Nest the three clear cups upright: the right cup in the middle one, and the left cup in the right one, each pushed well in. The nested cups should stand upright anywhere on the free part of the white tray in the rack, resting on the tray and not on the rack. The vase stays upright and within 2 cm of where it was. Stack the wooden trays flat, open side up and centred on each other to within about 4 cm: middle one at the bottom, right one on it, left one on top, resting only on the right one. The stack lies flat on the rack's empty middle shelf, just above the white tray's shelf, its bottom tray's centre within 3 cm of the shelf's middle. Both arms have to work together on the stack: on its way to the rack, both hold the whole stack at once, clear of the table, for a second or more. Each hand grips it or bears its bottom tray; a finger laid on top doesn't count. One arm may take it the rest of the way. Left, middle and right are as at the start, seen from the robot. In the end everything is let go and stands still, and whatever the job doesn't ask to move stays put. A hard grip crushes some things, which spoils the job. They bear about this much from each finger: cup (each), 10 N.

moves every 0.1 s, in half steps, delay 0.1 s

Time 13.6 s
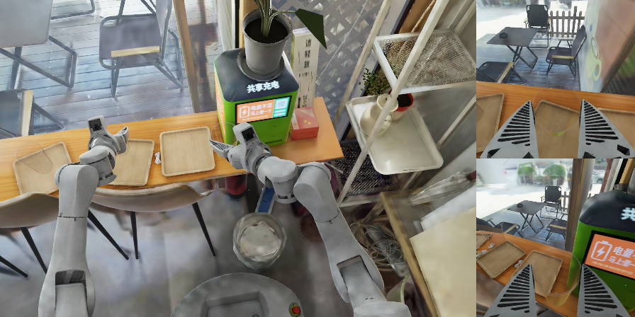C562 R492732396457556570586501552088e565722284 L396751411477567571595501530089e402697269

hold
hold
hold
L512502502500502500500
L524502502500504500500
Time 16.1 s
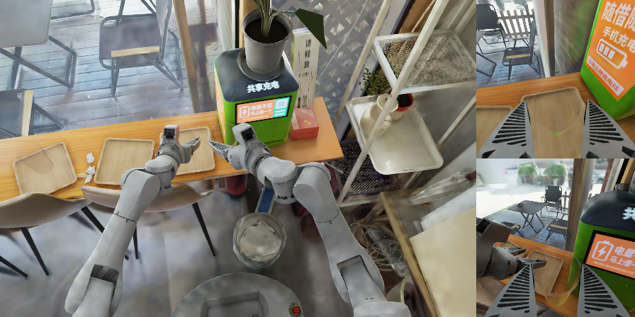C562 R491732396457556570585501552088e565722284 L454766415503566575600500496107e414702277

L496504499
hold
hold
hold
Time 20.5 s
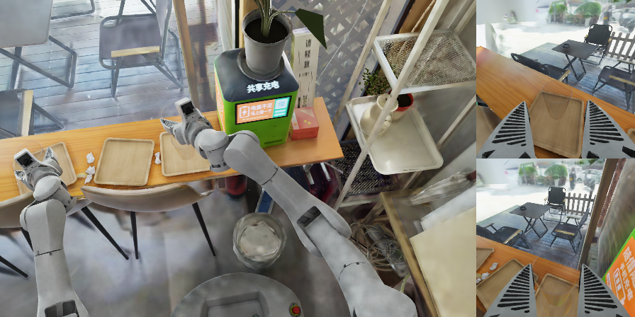C562 R452731416457556570585501552088e546705304 L335753385440554559570500571107e401706252

hold
R502512500 L495506505
R504522499 L488512512
R505546497 L477522526
R506562499 L465530536
R506572499 L458532541
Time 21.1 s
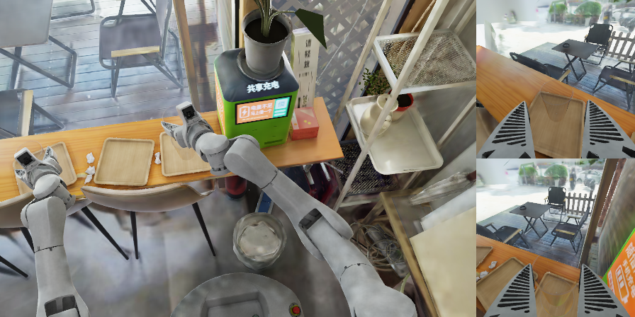C562 R452738415456556570585501552088e548707302 L331758389440555559570500571107e401703257

R504572501 L456530543
R502572500 L458528541
R504570499 L460524540
R504554499 L474516530
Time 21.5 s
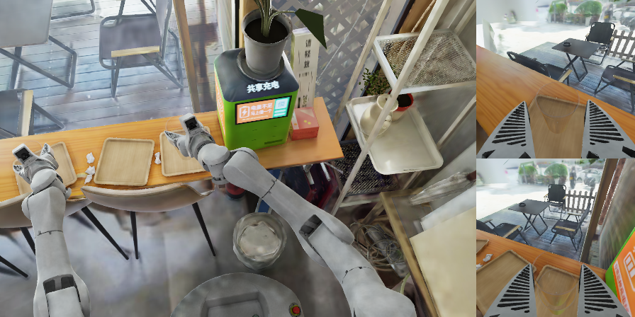C562 R453751415456556570585501552088e549710299 L322765397440555558570501571107e400697267

R502540498 L482508521
R502526500 L494504513
R500520498 L499500506
R500510498500500498520 L503498505
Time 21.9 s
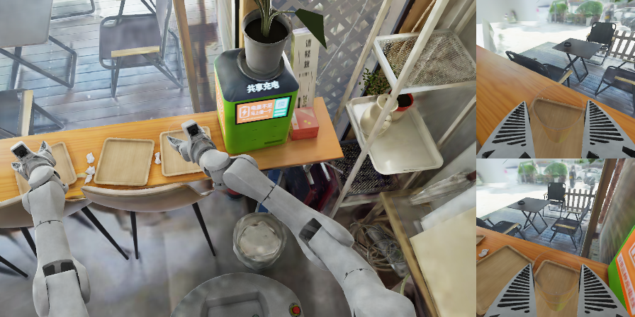C562 R453756416457556571586501552088e550712298 L320766399440554558570500572107e401692273

R501510496500500498520 L504502503
R500506498500500498512 L502502500
hold
hold
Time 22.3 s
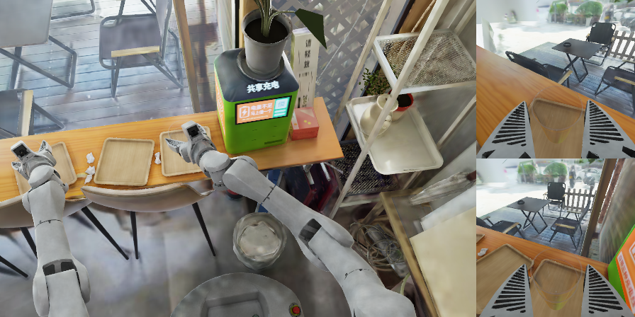C562 R453758415457557570586501552106e550712297 L320766400440554559570500572107e401692273

hold
hold
hold
hold
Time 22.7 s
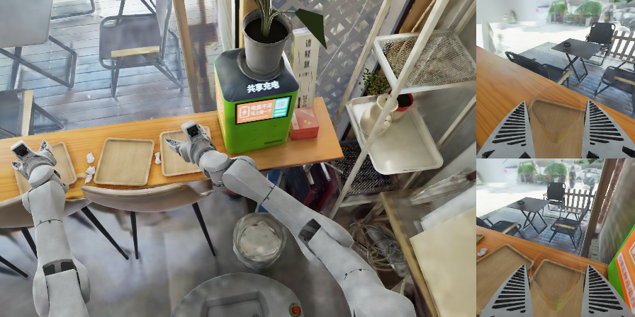C562 R453758415457556571586500552106e550712297 L320766400440554559570500572107e401692273

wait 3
R504494491 L500502500498500502487
R509488483 L502500500498500502487
R524474466 L500498502500500500488
R533464451 L502498502500500500495
R553470442500496502500
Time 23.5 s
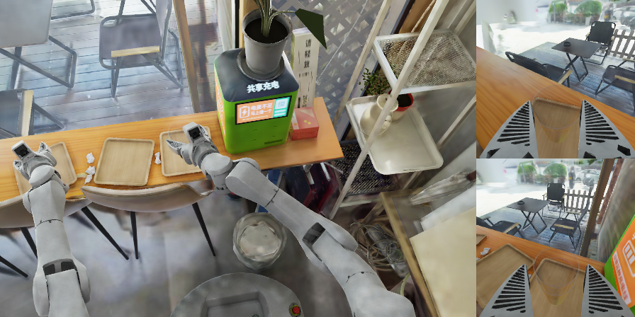C562 R457752410458556571586500551106e556715294 L320766400440554558570501571090e401692273

R566480438500492502500
R589502447498490500500 L500484502
R597514454498488500500 L500472500
R603520457500486498500 L500446498
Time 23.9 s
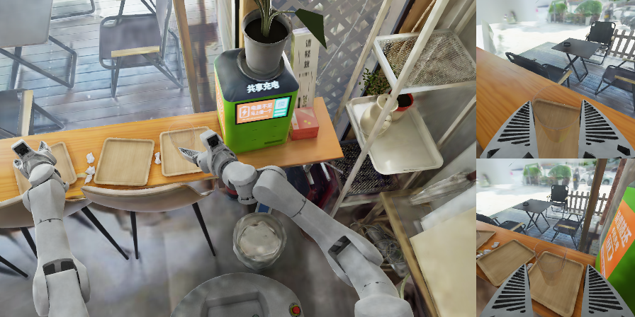C562 R472749400452555568582501557106e572718288 L320763400439554558570502571090e400692272

R603520457500486500500e617496450 L505432497
R594520460500488500500e602490449 L523420498500504498500
R584522462500488498500 L541420499500508498500
R560516472500492500500 L567434500500512500500
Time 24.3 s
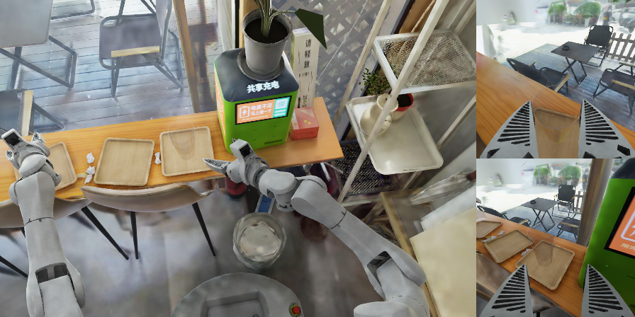C562 R490752392446555564576501564106e591717281 L324747400441554560571501570090e399694268

R541508485500496500500 L587446499500514500500
R516504491 L604460500498518500500
R505498497 L613464502498518500500
R498496498 L617468504500518498500e522534488
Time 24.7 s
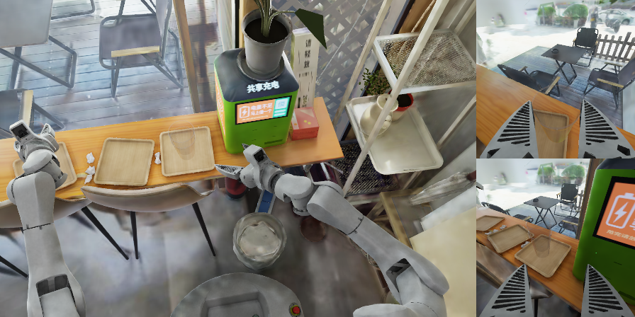C562 R495754390445555563576501565106e599714277 L343735401447554565578502562089e399698263

R496496499 L621472507500520498500
R496494499 L623478507498522498500
R496494499 L620478509498520498500
R498496500 L620482511500520498500
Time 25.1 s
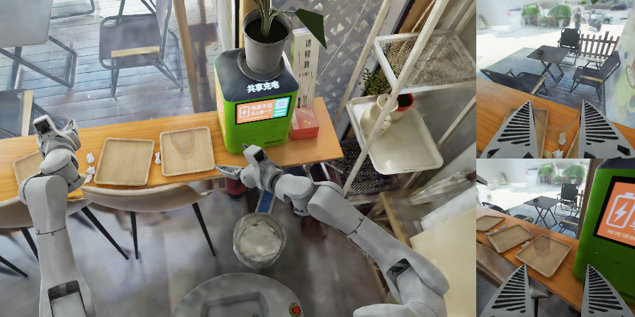C562 R495754390445555563575501566106e599714277 L366728402456554572586501551089e403703262

L625486516500522498500
L625492516498524500500
L625494518498524500500
L623492518500524498500
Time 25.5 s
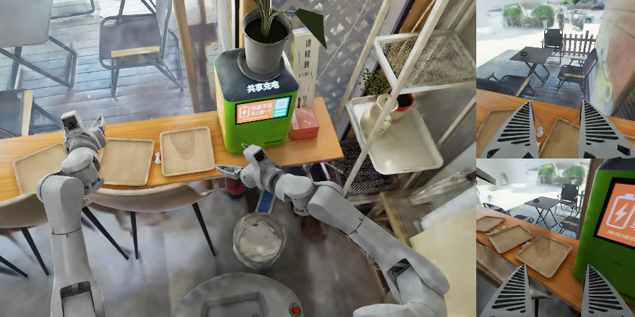C562 R495753390445555563575501566106e599714277 L389726405468555577593502538089e407706264

L622490520500524498500
L624492520500524498500
L626490522500524498500
L624490520500522498500
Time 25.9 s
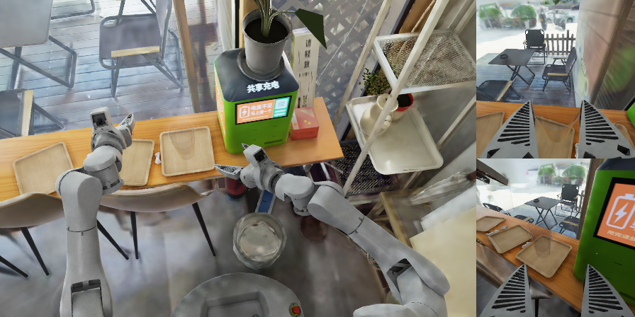C562 R495753390445555563575501566106e599714277 L413725409480555581597501523089e410706267

L624488520500524498500e504486525
L624488520500524498500e499480526
L608484521502520500500
L604486520502520498500
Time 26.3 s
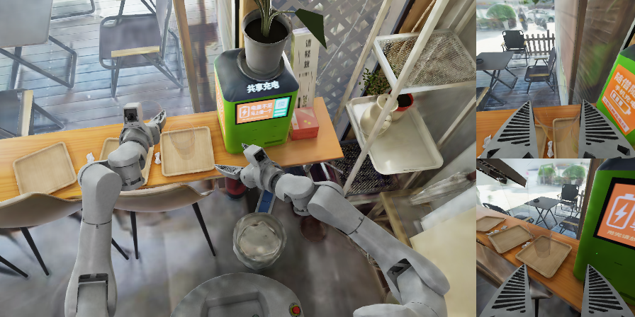C562 R495753390445555563575501566106e599714277 L437723413493555583600501507089e413704273

L606488519500520498500
L573490515500514498500
L549490511500508498500e491480515
L522496504e487484506
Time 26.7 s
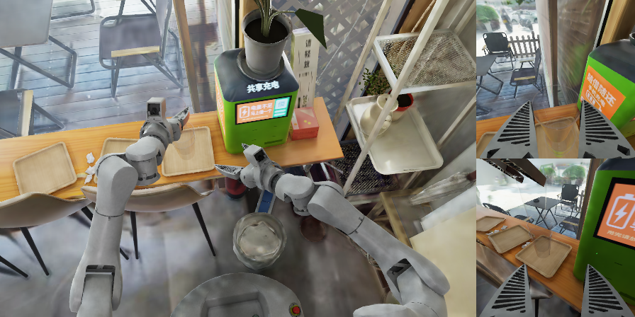C562 R495753390445555563575501566106e599714277 L454722415503555583600500496089e414701277

L499494504
hold
L504500499
L506500499
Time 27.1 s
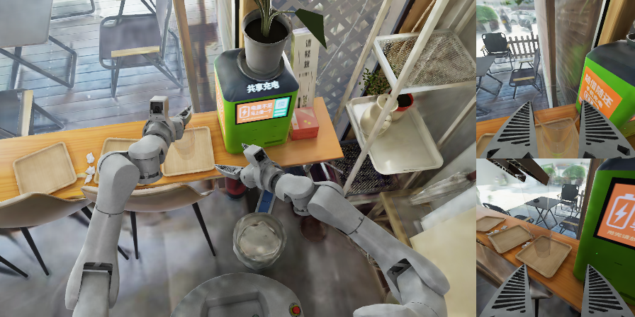C562 R495753390445555563575501566106e599714277 L453721416503555584600501497089e413700278

L506500499
hold
hold
hold
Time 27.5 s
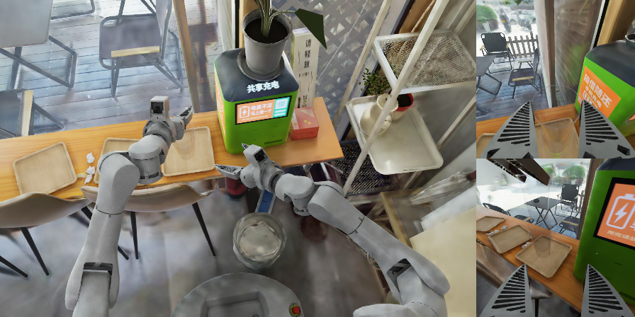C562 R495753390445555563575501566106e599714277 L454721416503555584600500496089e413700278

hold
L500512500
L500524502
L494546501
L492562501e481504478
L490574498e484506477
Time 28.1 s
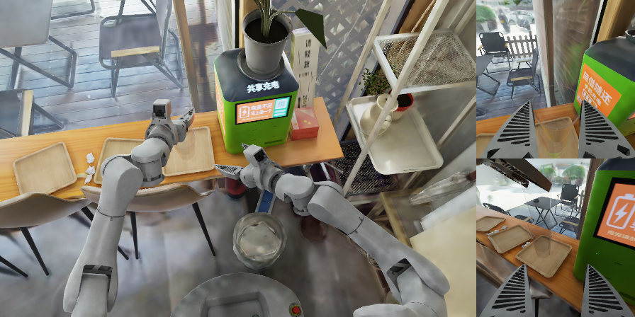C562 R495753390445555563575501566106e599714277 L456728416504554584600499495089e412701276

L486572500
L490572498
L492572497
L492556497
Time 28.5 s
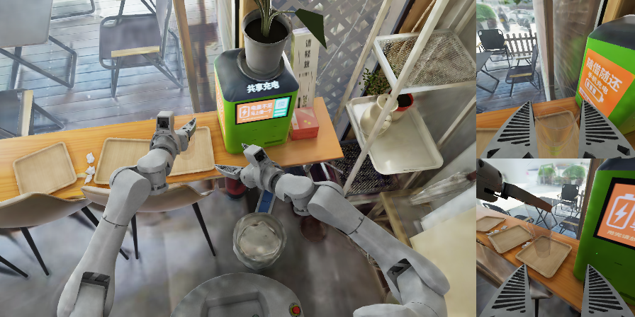C562 R495753390445555563575501566106e599714277 L455741416504554584600499496089e410702273

L492542499
L494526499
L494520499
L494512499502500502519
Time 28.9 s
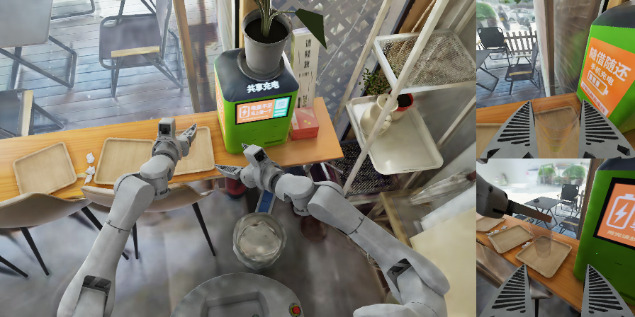C562 R495753390445555563575501566106e599714277 L455747416504555584600499496089e410703271

L494508499502500502519
L496506499500500502512
L498504500
L498502500
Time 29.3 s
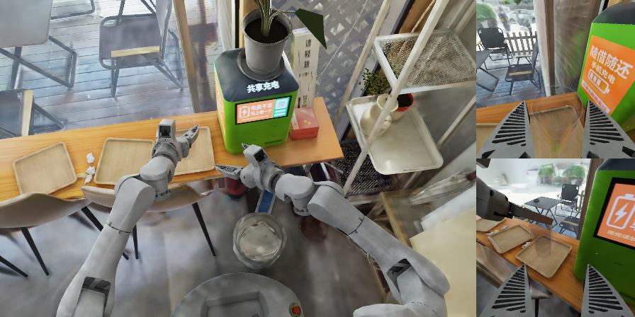C562 R495753390445555563575501566106e599714277 L454748416504554584600500496108e410703271

hold
hold
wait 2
R489502504 L498494489
R478504510 L497488481
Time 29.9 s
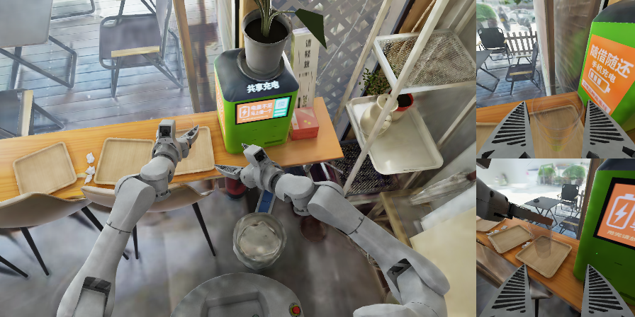C562 R494753390444555562575501566106e597715278 L454747416503554584600501496108e410704269

R458510521 L495478457
R443512533 L495470436
R434508539 L467476431494498499493
R432506541 L443488433488496500493
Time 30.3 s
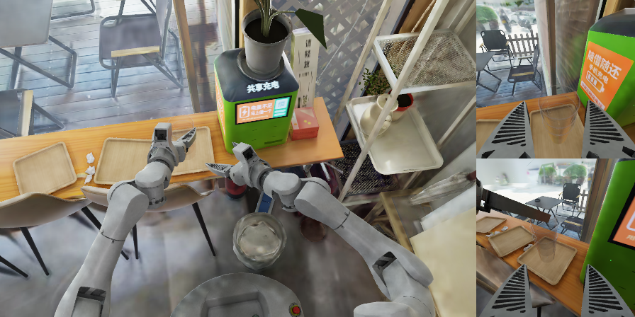C562 R484756395444555562575502566106e589717283 L451740406503555584600500497104e407705264

R432508541 L417504451486494502487
R430508540 L406516467484494501491
R428504540 L397520474484492499486
R428504538 L394516477484490499491
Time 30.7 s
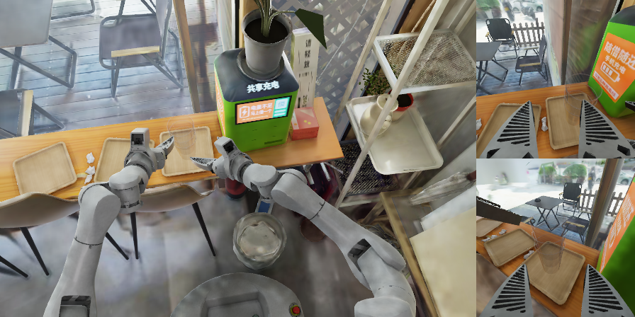C562 R470759402445555562575501566106e576717290 L432742399498563578600500502085e401702260

R432512541 L406514481486492500486
R435518543 L415510485487494502491e458448499
R445524547 L441506488490496500500e460448499
R451528546 L448496495496494501500
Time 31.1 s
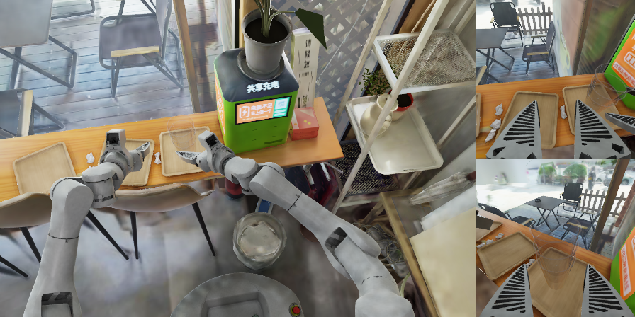C562 R459764410445555562575502566106e564715295 L417745395495570571600501506069e396696259

R465522535 L476494500
R475512524 L496496501e484474499
R488506512 L502496502e484476499
R493500505 L489492502
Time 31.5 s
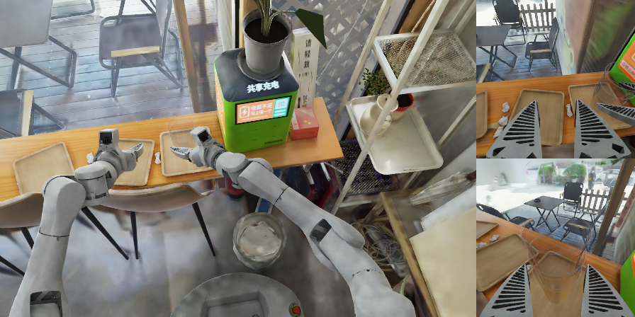C562 R454767415444555562576502566106e557713298 L414745395494571571600501507069e393692259

L498496500
hold
L504500499
hold
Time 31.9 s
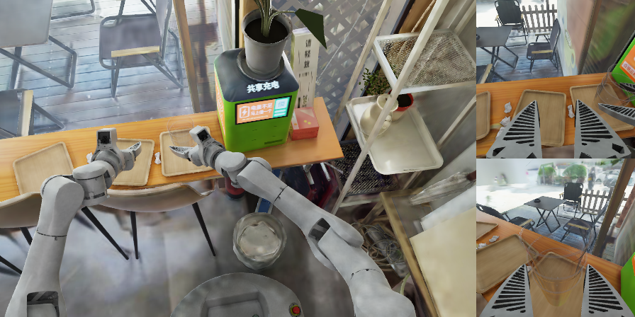C562 R454767415445555563575502566106e556713298 L414744395494570571600501507069e392690258

hold
hold
hold
hold
R500500500500500500488
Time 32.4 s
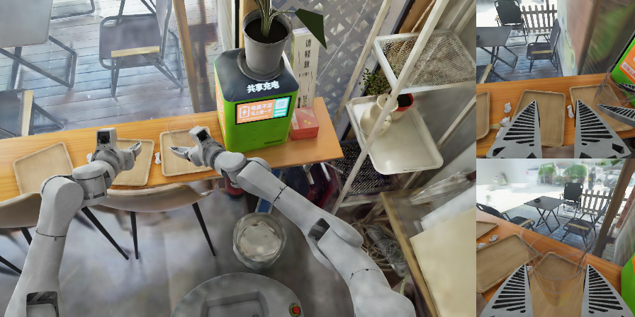C562 R453767415445555563575501566106e556713298 L414744395494570571600501508069e392690258

R500500500500500500488
R500500500500500500487
R500502500500500500494
R500500500
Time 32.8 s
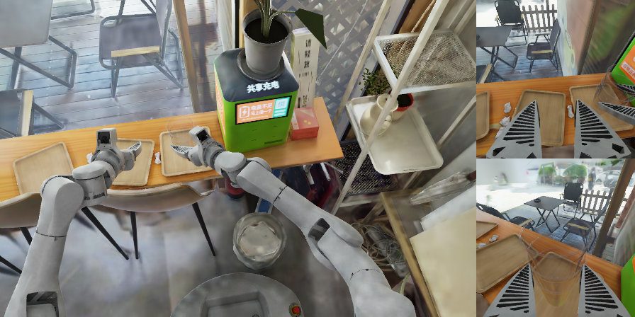C562 R453767415445555563575501566090e556713298 L414744395494570571600501508069e392690258

R500500498
R502492498
R502484500
R506466503
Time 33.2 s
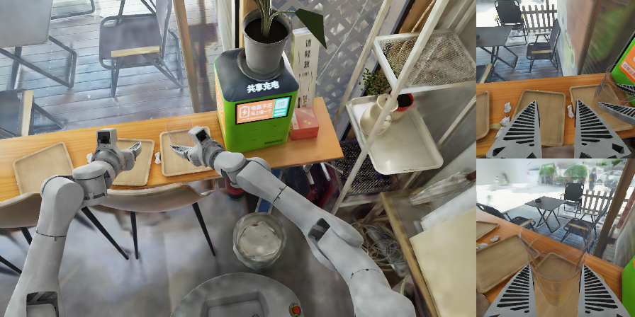C562 R453766415444555562575501566090e556712298 L414744395494570571600501508069e392690258

R504450503
R504442503
R504444503
R504456503
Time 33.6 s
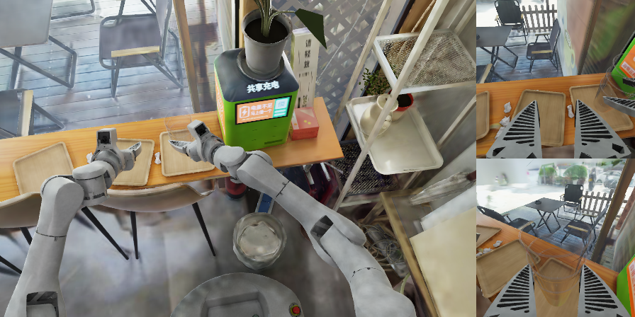C562 R453756415444555562575501566090e557711300 L414744395494570571600501508069e392690258

R502470502
R502486500
R502492502
R504498503
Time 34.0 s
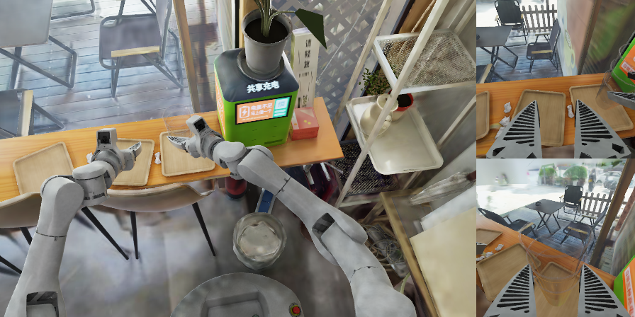C562 R453752415444555563575501566090e557710301 L414744395494570571600501508069e392690258

R504498503
hold
hold
hold
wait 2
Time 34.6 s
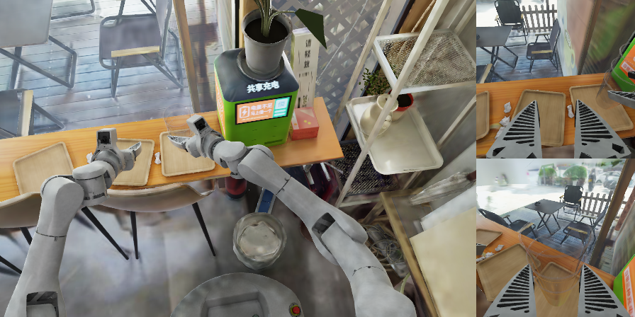C562 R453752415445555563575501566090e558711300 L414744395494570571600501508069e391690258

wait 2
R512500492 L500502500498504502500
R523500484500502500500 L498504498497508504500
R551506464500506498500 L491506496494516509500
R572508450498508498500 L487514494491522515500e472436511
R589514434498508500500 L481512495489526518493e471420517
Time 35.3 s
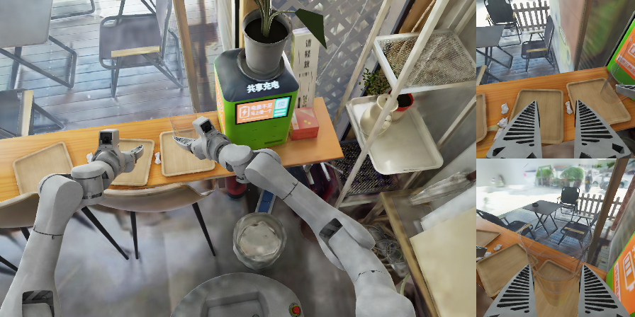C562 R463750410447554565578501563090e565714296 L417749393500574567600505495069e389684259

R596516430498510500500 L467500500490528521493
R598522426498510498500 L470498499490530521492
R597520424498510498500 L476502496491530519500
R602520431498510498500e560524415 L476502498491530519495
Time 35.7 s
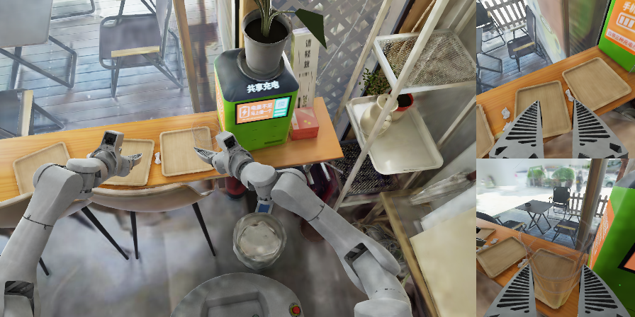C562 R482749398452554570583501556090e579720283 L414753391504580560595516473058e386672263

R605520437496512497500e556518412 L478502498491530519500e495436526
R608522450496514497500 L479496502491530519495e499440528
R608520462496516499500 L476488510493528519500
R611518481498518500500 L482492509493530517494
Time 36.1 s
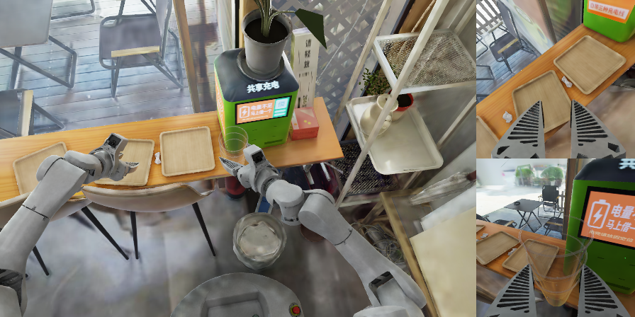C562 R505750391460554574588500547090e590722269 L412758388506586551584524450051e385662268

R611516491498520500500 L485498503491530517500
R612516499498522500500e522500447 L483498503491530517495
R611514503498522500500e515502450 L489498506491532517500
R609516505498522500500 L491500505491532517494
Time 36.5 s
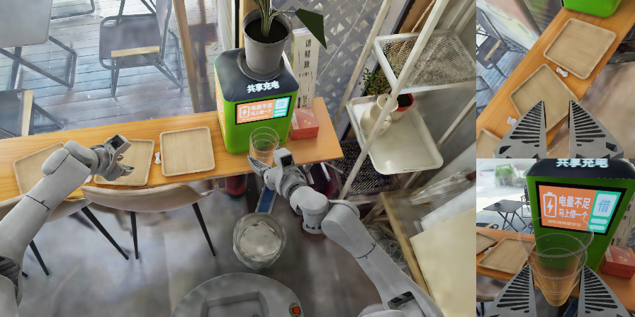C562 R529751392472555579594500533090e596721259 L409762385507591542567527431043e387657273

R611514505498522500500 L491500505493532517500
R609512505498520502500 L491504503491532519495
R612514508498522500500 L492506501491532519500
R608514507498522500500 L493504503491532517495
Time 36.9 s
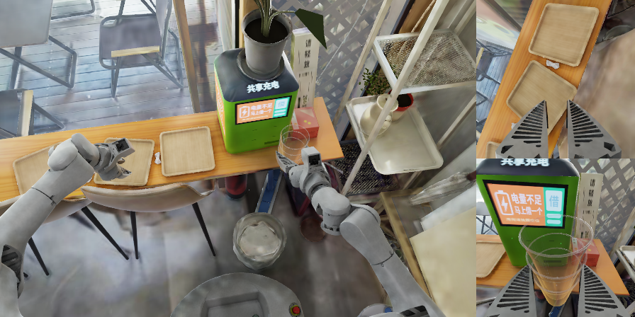C562 R552752395485555582598500517090e599720253 L408765383504594533546528416035e390653279

R610512509498522502500 L492508501489532516500
R612512510500522502500 L492508501489532518486
R612512510500522502500e493506484 L492508501489532518488
R610512509498522500500e490506490 L492510499489532518500
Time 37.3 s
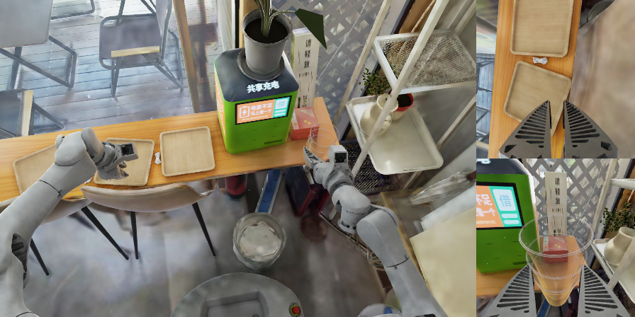C562 R576752398499554584600501501090e601719250 L406769381499597524522524405017e394652284

R610514509498522500500 L492514499489532518500
R614510512500522500500 L492526499491530517500
R614508512500522502500 L492538499491528515500
R614508512500522500500 L494548497492518511500
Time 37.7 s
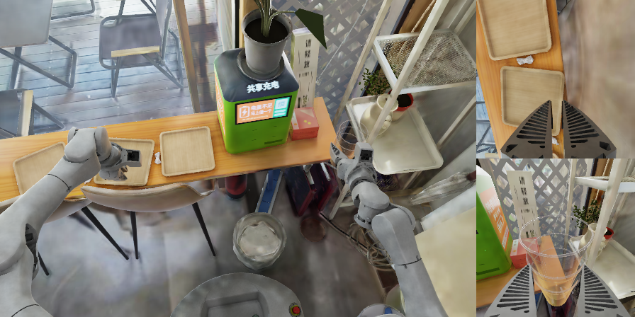C562 R600753400512555583599500486090e600720250 L404775380493598518499518402018e399653289

R611506514500522500500 L498556498495510507500
R613508518500522500500 L498548500499504504500
R616510521500524500500e488504532 L496538497
R615514526500524500500e485504540 L494520497
